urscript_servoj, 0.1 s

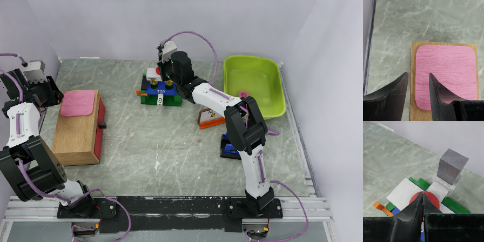R joints 35 125 96 14 0 0, 527 59 194, 80 55 -24, 57 -82 0, 0. L joints 29 83 62 -19 25 9, 377 442 186, 82 -2 -58, 7 -99 15, 31. Camera -178 0 946, 51 -3 -86, -1 -100 4
servoj([0.6128, 2.1773, 1.6752, 0.2517, 0.0029, -0.0026]) # right
rq_move(255) # right
servoj([0.5119, 1.4556, 1.0902, -0.3268, 0.4435, 0.1603]) # left
rq_move(168) # left

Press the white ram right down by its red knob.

servoj([0.6126, 2.1936, 1.6524, 0.1970, 0.0065, 0.0006]) # right
rq_move(170) # left
